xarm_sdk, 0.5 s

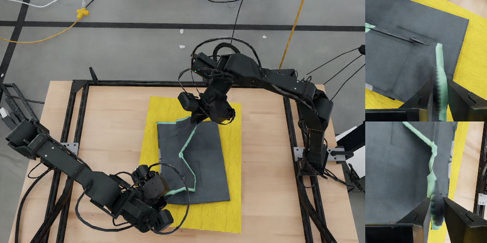R 86 -26 245, -42 46 -78, -17 80 57, 12. L -138 53 197, 27 -63 -73, -87 -48 9, 12. Camera -286 8 1040, 42 1 -91, 2 -100 0
right.set_servo_cartesian([85.6, -26.1, 244.9, 143.8, -14.9, -157.2])
right.set_gripper_position(124)
left.set_servo_cartesian([-137.9, 53.4, 196.6, 172.6, -42.9, -56.2])
left.set_gripper_position(124)

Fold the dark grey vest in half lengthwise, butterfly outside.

right.set_servo_cartesian([85.5, -24.6, 167.5, 156.4, -15.1, -161.3])
right.set_gripper_position(0)
left.set_servo_cartesian([-142.8, 67.3, 148.7, 169.6, -46.8, -54.0])
left.set_gripper_position(0)
